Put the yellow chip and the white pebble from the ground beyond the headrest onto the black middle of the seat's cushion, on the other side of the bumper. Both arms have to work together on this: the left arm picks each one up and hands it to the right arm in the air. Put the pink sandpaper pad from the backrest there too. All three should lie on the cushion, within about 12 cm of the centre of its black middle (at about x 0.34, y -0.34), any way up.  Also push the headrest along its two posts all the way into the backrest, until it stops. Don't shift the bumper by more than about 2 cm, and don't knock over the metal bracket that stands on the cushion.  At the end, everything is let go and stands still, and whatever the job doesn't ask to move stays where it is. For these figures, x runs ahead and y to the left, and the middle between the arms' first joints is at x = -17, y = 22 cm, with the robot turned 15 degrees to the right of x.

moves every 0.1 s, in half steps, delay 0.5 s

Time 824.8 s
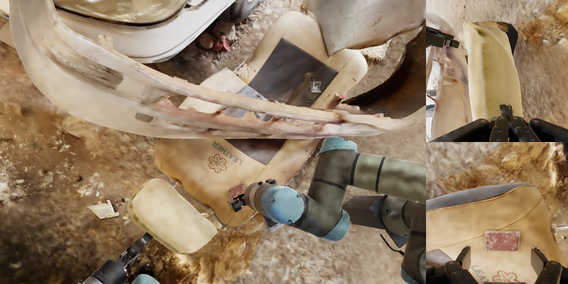C579 R526737253486599508411491455078 L457727224551562560460579454000

R495510504492498497500 L507506507
R495508504492500497500 L505504506
R498508503492500497500 L505504506
R496508502492500494500 L508504506
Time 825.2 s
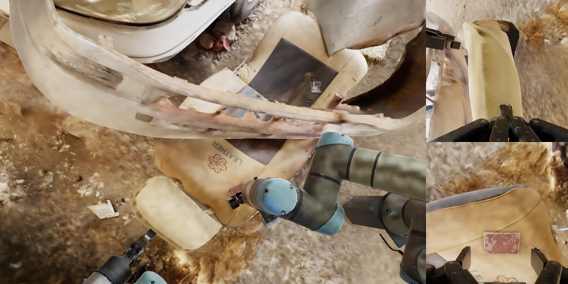C579 R525739254489599503411491455078 L459729227551562560460579454000

R495508504492500494500 L508504506
R495508504492500494500 L506504505
R500500500500500500500 L500500500
R500500500500500500500
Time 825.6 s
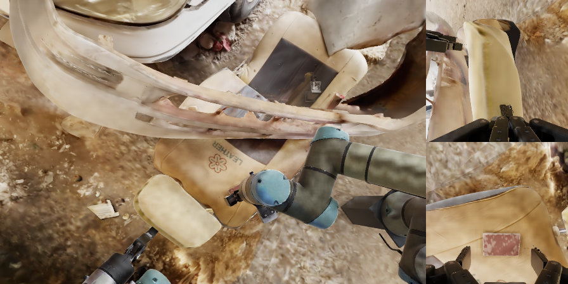C579 R525740254491600498411491455078 L460730228552561560460579453000

hold
hold
hold
hold
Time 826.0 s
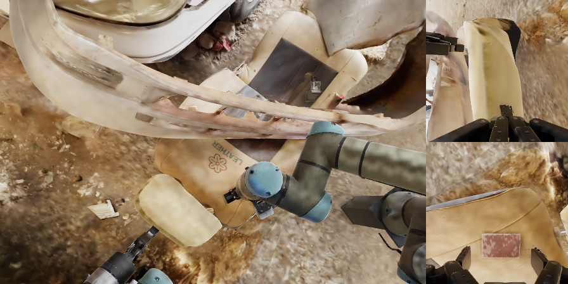C579 R524742255494600494411492456078 L460730228551562560460579453000

R497512500496500499500 L496496495500500500540
R496522499491500496500 L491492489500500500540
R494538498485498494500 L481482479500500500540
R492542497483498493500 L476476475502500501532
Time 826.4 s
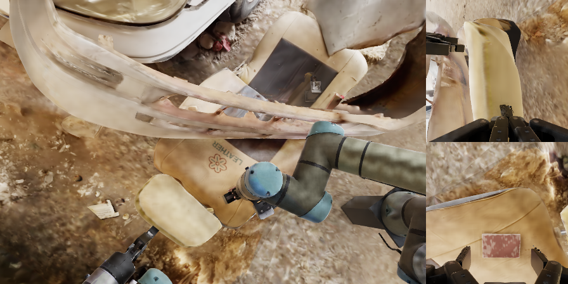C579 R524742254494600494411492456078 L460730228552561560460579454000

R495540496486498495500 L469468468502500501519
R497530498494500498500 L467468464500500500507
R500522497 L469468465
R500520497 L473474468
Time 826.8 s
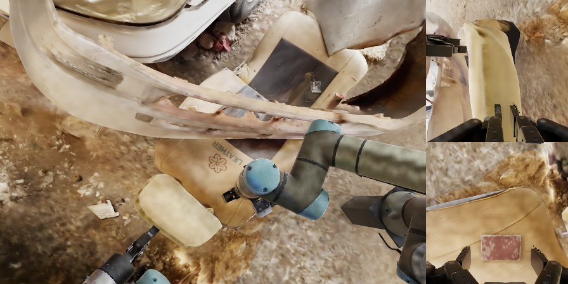C579 R524745254496599489411491456078 L459729226552561560460579453026

R500512497 L482480477
R501506498 L486484482
R501502498501500498460 L491490491
R501502498501500498460 L495494496
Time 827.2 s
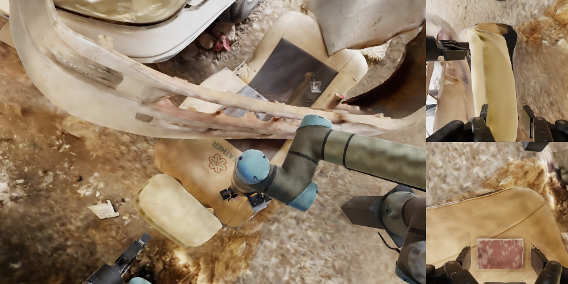C579 R523751254498599484411490456078 L453724220552561560460579453046

R500502497500500500460
R504502498498500499460
R504502498498500499460
R504502498498500499460
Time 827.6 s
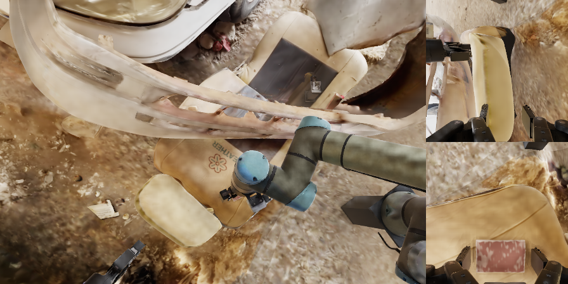C579 R523752254498599484411491456077 L450721217552561560460579454046

hold
hold
hold
hold
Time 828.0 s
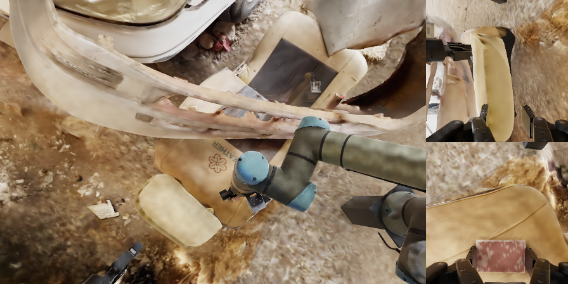C579 R523752254498599484411491456061 L450721217552561560460579454046

R502486501 L491502499498500503500
R502468504 L484506496
R503436510 L470508493495500506500
R503416512503502500490 L463512493494500505500
R508386513506504499490 L451516489490500507500
R509368511506506499460 L445520487489500509500
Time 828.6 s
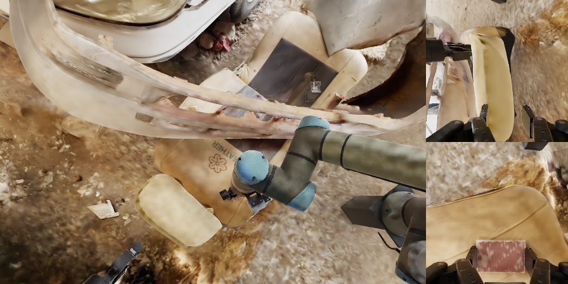C579 R523752254498599483411491456061 L450721216552562559460579453046

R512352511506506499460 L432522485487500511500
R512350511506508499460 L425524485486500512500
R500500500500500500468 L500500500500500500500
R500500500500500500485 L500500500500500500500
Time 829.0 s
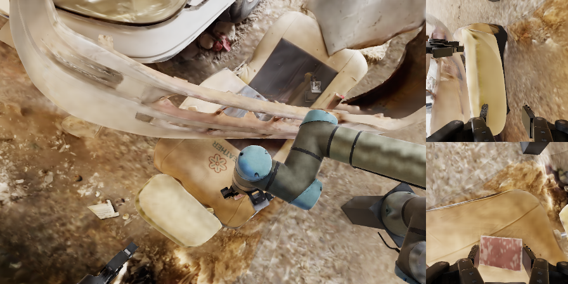C579 R524739255499599484410492457049 L443722215549566557457575450046

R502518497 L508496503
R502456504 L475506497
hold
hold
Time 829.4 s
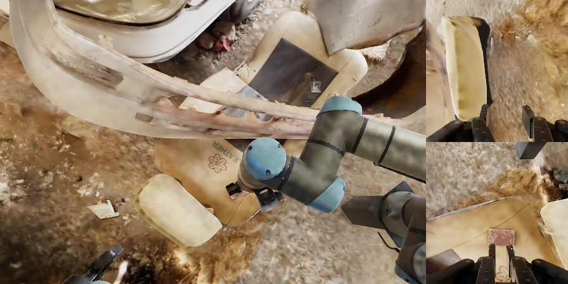C579 R525716257498599487409493460000 L433725213545573552452569445046

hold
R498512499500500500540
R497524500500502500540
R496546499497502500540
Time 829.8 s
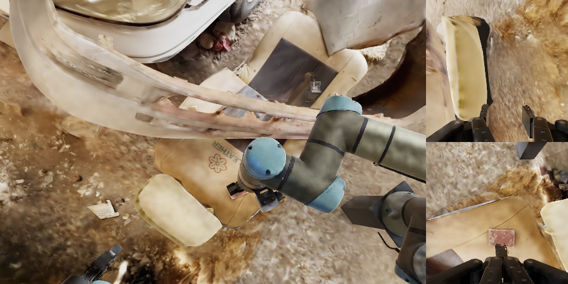C579 R525718257499599487409494459000 L434725214545572553452569446046

R492558497497502500540
R491576496497504500540
R491584496497504500538
R491580496497504500525
R492568497497502500512
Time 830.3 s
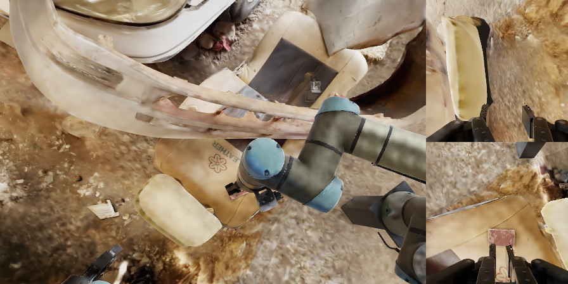C579 R525722257499599487409493460028 L434725213545572553453569446046

R494550498
R497538498498502499500
R498520499
R501510498
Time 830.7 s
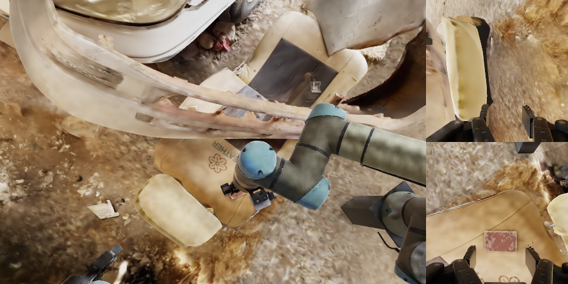C579 R523736256498599485408492462078 L434725213545572553453569446046

hold
hold
hold
hold
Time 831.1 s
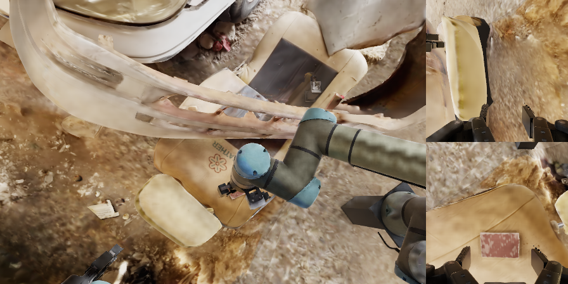C579 R522744257498599484407492463078 L434725213545572553453569446046

R500508497495498504500
R501514496491498506500
R501524496485498511500
R501530496483498513500
R499532494487498511500
R499528494493498507500
R499524494
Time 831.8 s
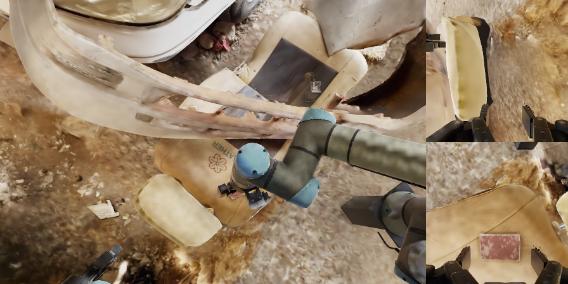C579 R522745256496598481408489463078 L434725213545572553453569446046

R499522494
R498512496
R500506497
R501500498500500500460
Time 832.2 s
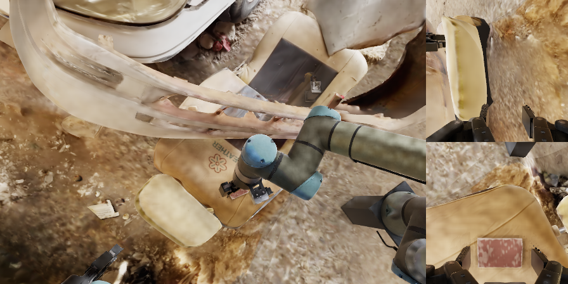C579 R522750255490596473409481463078 L434725213545572553453569446046

R501500498500500500460
R500500500500500500460
R501496498498500499460
R500494500500500500460
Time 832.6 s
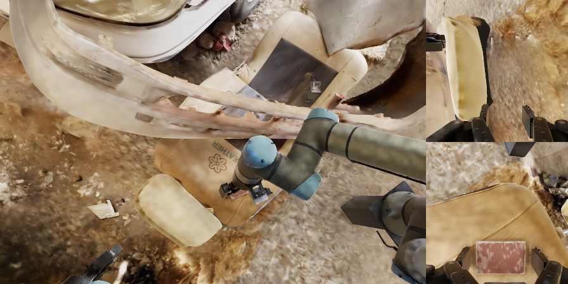C579 R522753254490596473409480463078 L434725213545572553453569446046

R500494500500500500460
R502496501500500500460
hold
hold
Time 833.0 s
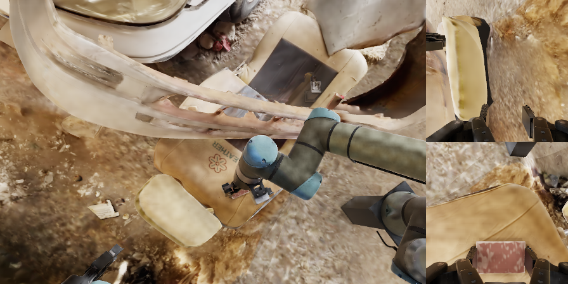C579 R523752255490596473409480463061 L434725213545572553453569446046

hold
hold
R504484505 L494502498499500502500
R505468511 L485504497495500504500
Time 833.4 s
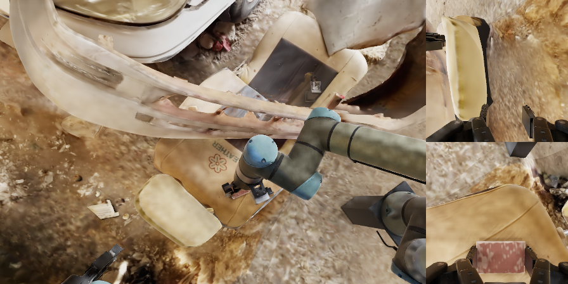C579 R523752255490596473409480463061 L434725213545572553453569446046

R507436515 L473508493493500507500
R505416516503502500490 L466508493491500509500
R508386513506504499490 L459512492489500509500
R509370511507506497490 L450512491487500511500
R510354510507506497490 L441518492486500512500
R510350510508506496490 L437524494485500514500
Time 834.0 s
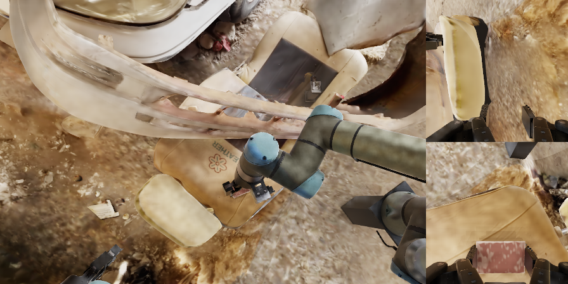C579 R523747256490596472409480463061 L431726213544574551451567444046

R512348514508506496490 L432534502485500514500
R515348516508506496490 L429540510486500512500
R525354533508506496490 L429548520487500511500
R534360549509508494490 L429550523489500509500
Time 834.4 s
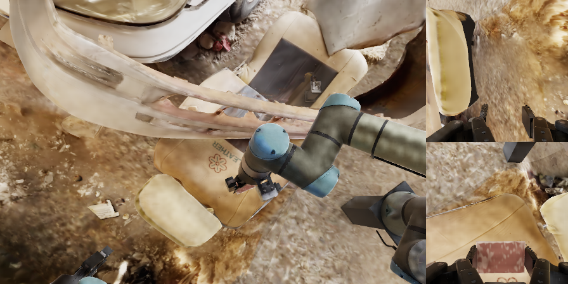C579 R525725258491597476408483465061 L423728211539580545447560440046

R547382576509508494490 L434552526490500507500
R554396593511508495490 L433552528491500509500
R564424613510506497490 L436554530491500509500
R569440619508506496490 L438556532491500509500
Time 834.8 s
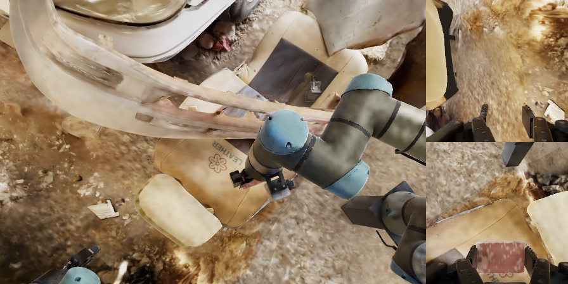C579 R528697262493598481406487468061 L410735212532587537443550434046

R574464627508506496490 L439556533493500507500
R574474630508506496490 L438556534493500507500
R574486633508506496490 L440556536494500505500
R574486633505506496490 L440558536493500507500
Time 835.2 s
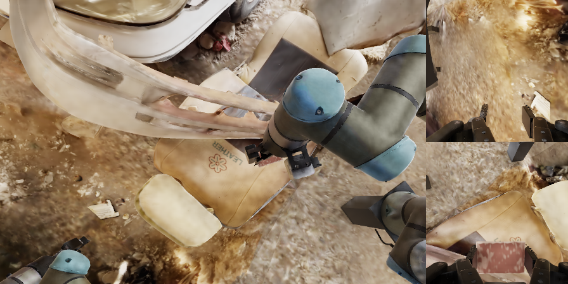C579 R537677278496599487404492472061 L399745217528591532441542432046

R574494633505506496490 L444560533494500505500
R574498633505506496490 L444562533494500505500
R572512633508506496490 L447564533494500505500
R570522635508506496490 L448566534494500505500
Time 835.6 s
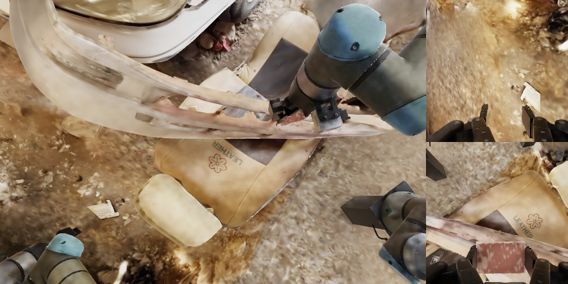C579 R551672302498600492403496476061 L387756223524593527439537430046

R567538630508506496490 L452568532495500504500
R565550628508506496490 L455568532496500505500
R558568621508506496490 L459572530
R556582617506506495490 L461574531496500505500
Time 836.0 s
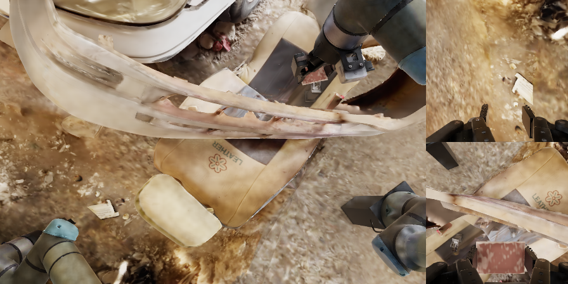C579 R564672326500600495402499480061 L377767229521595524438532428046

R548598604506506495490 L465576529
R545608599506504495490 L467578528
R535620585505504496490 L474580526
R531628579505504496490 L477582525499500502500
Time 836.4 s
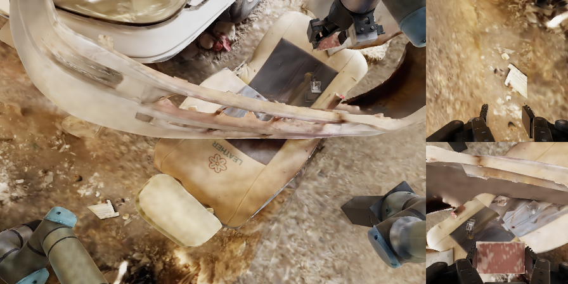C579 R576680350502600501401502483061 L369780234519596521437528427046

R526634570505506496490 L481582523
R524636566505506496490 L482580522
R522638562505504496490 L483572520
R520638561505504496490 L486566519
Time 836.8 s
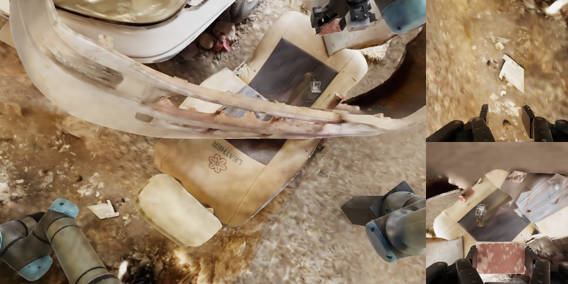C579 R584699368505600505401506487061 L363794239518596520437527427046

R521642557505504496490 L487558518
R519642553504504498490 L488554516
R517646544 L491542513
R515646541503502500490 L492536511
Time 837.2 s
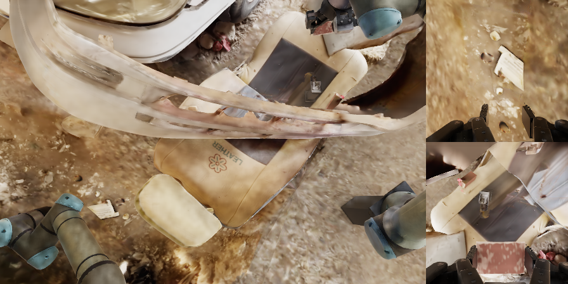C579 R589724381508599508401508490061 L360809242517597519437526427046

R515650531 L494526508
R514650522 L494520508
R511648513 L496510505
R509644509 L496504505
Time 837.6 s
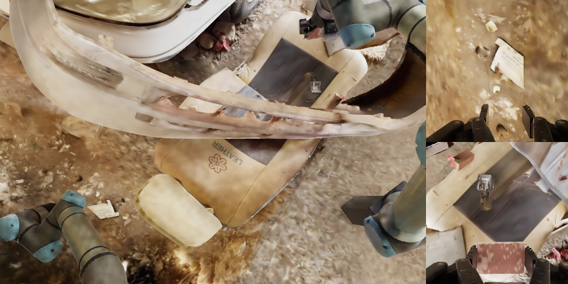C579 R592749391509599511401510493061 L358819245517597519437526427046

R506622505
R506604505
R505572504
R502554504
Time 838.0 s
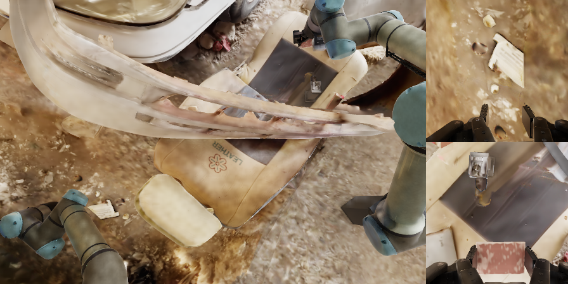C579 R594776396510599512401510494061 L357823246517597519437526427046

R502526501
R500512500
hold
hold
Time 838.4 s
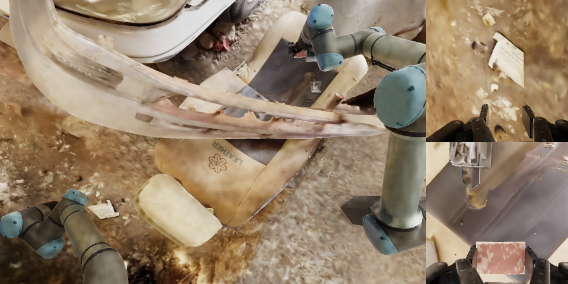C579 R595796397510599511401510494061 L357823246517597519437526427046

hold
R500514500 L505512504497500500500
R500526500 L510526510495500504500
R498546499501500498490 L517546517493500507500
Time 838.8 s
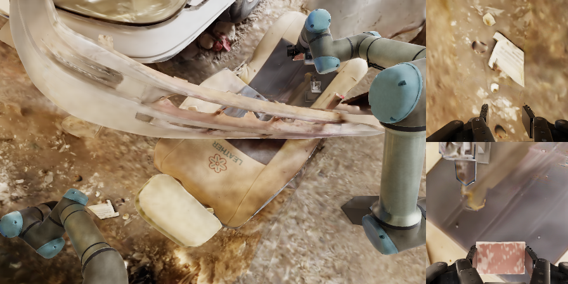C579 R596800397510599511401510494061 L357823246517597519437526427046

R499554502 L521558522491500509500
R497558500 L528578525489500509500
R497554500 L531586529486500512500
R498540499 L526580529487500511500
R500530500 L523568526490500510500
R499520502 L516550519493500507500
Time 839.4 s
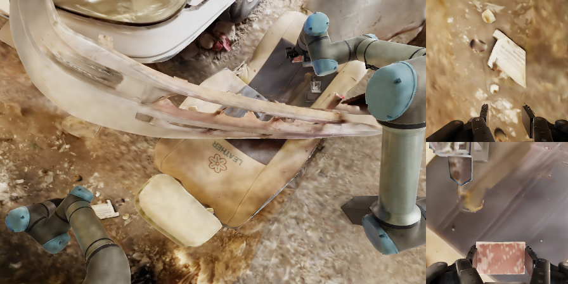C579 R596807397510599512401511494061 L359830249514598515436521426046

R499520502 L514538515494502505500
R499512502 L506520505
R500506500 L503508502
hold
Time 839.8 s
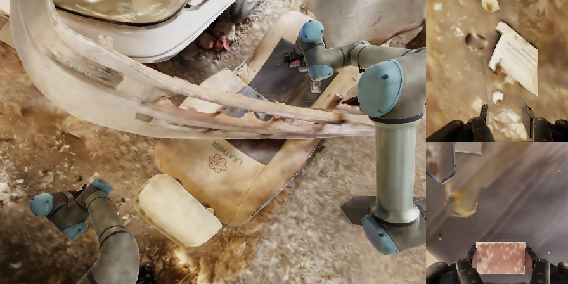C579 R596815397510599512401511494061 L364845254508599507435511425046

hold
R498500499500500500516 L500516500502506501500
R498500499500500500516 L502532501502514501500
R500500500500500500516 L502544501500516503500
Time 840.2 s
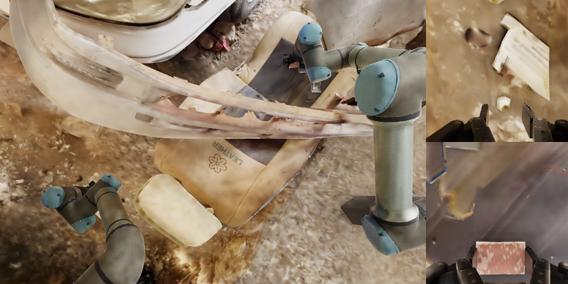C579 R596817397510599512401511494061 L366849256505600505434507425046

R500498500500500500510 L503542502500514503500
R498482499 L502534504502508501500
R498466499 L500528503
R497432500 L500514503
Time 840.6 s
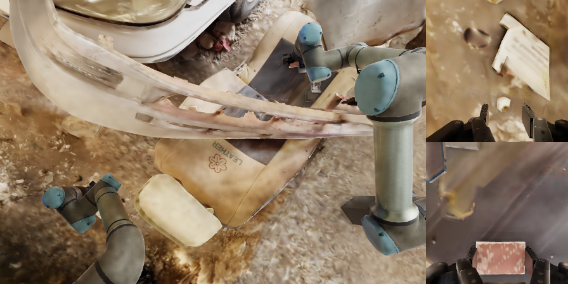C579 R596817397510599512401511494066 L366852256505600505431507427046

R497412500 L500506497
R496402499 L500500500500500500460
R497406498 L500498500500500500460
R498424499 L500498500500500500460
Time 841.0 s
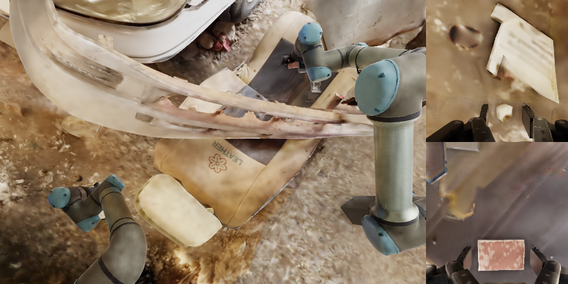C579 R595815397510599512401511494076 L367858256505600505427507432046

R498442499 L500500500500500500471
R499470502 L499498502500500500480
R499484502 L499498502500500500480
R499494502 L500498500500500500480
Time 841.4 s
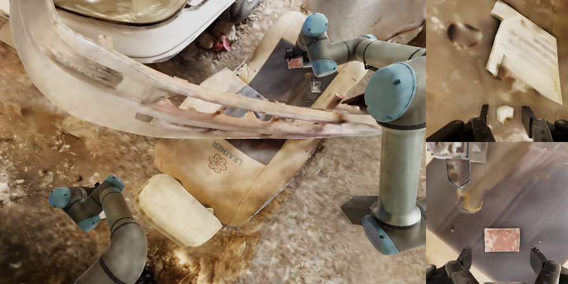C579 R595800396510599512401511494076 L367859256505600505427507432028

R499496502 L499500502
R499496502
R499496502
hold
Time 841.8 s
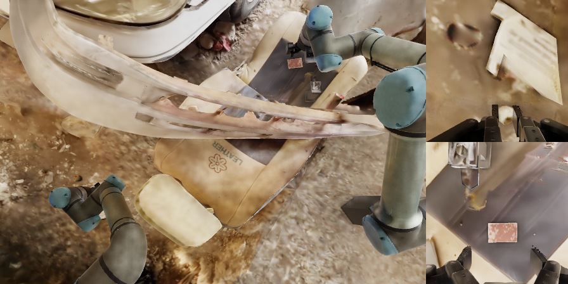C579 R595793396510599512401511494076 L367859256505600505427507432020

hold
hold
hold
R498486499498502499472 L500484497
R496470495497502500472 L500466497
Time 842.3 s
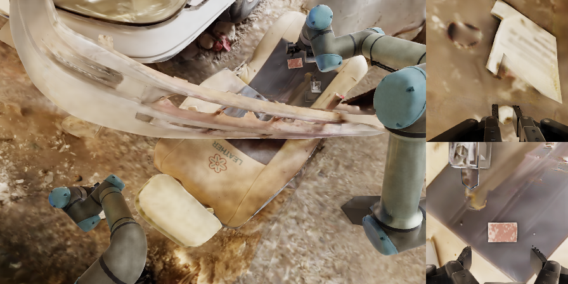C579 R595792396510599512401511494076 L367859256505600505427507432020

R493446493494502501473 L495434496
R490434490494500501490 L492414497
R487410488492502501500 L495384494
R482396484492502501500 L498368489
R481376482490502503500 L508352481504498498490
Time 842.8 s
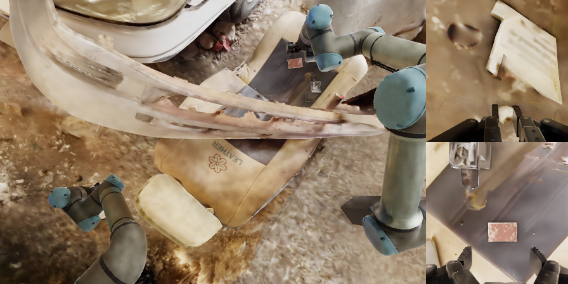C579 R594790396511599511401511494059 L367857256505600505427507432020

R480372480489502502500 L517354473507496497490
R480366480489504502500 L532352466511494495490
R478368482489504502500 L537354463511492495490
R480368480489502502500 L542356459512492494490
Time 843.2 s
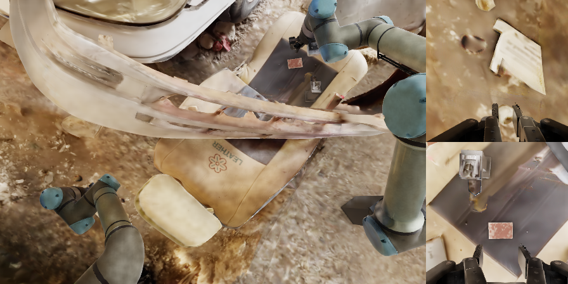C579 R592775394510599506401510495048 L367839255505600505427507432020

R480368480489502502500 L545358458511492495490
R476368478489502502500 L547360455512492494490
R476368475489504502500 L550360455512492494490
R472370470486504502500 L548362454513492492490
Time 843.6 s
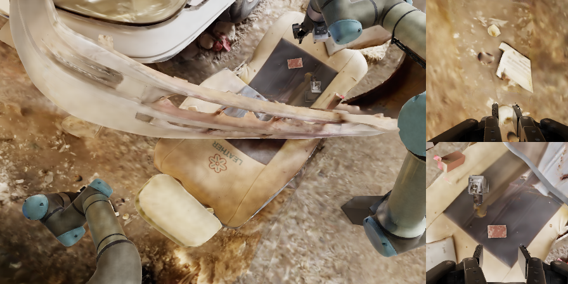C579 R589751390509600499400509496048 L372813249508599510429513430020

R470372466486504502500 L550362455512492494490
R462378457483504503500 L550362455514492495490
R458380452483504503500 L553362454514492495490
R449390444480506503500 L554362455515490493490
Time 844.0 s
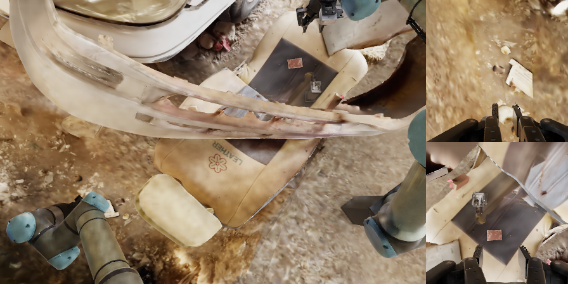C579 R585726386508599491400508497048 L380788241511598518434520428020

R445400436480506503500 L556364459513490492490
R438412426478506504500 L564366462513490492490
R434418420475504504500 L569368466515490493490
R427432413475506504500 L579372473516490492490
